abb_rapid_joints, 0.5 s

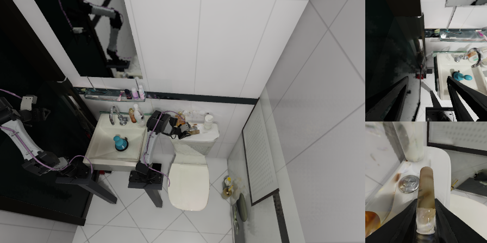R joints -19 140 60 29 43 38, 391 -481 53, 22 -80 -56, -96 -28 2, 29. L joints 46 63 91 -80 32 34, 217 324 494, 74 0 -67, 0 -100 0, 72. Camera -338 -482 1302, 56 4 -83, 7 -100 0
T_ROB_R: MoveAbsJ [-18.5,139.6,60.2,29.1,43.3,38.1], vmax, fine, tool0;
T_ROB_R: g_MoveTo 29.2;
T_ROB_L: MoveAbsJ [45.7,62.9,90.7,-80.4,32.3,34.4], vmax, fine, tool0;
T_ROB_L: g_MoveTo 72.0;

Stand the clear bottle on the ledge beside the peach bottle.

T_ROB_R: MoveAbsJ [-18.5,130.3,58.9,21.7,43.6,38.5], vmax, fine, tool0;
T_ROB_R: g_MoveTo 0.0;
T_ROB_L: g_MoveTo 71.2;
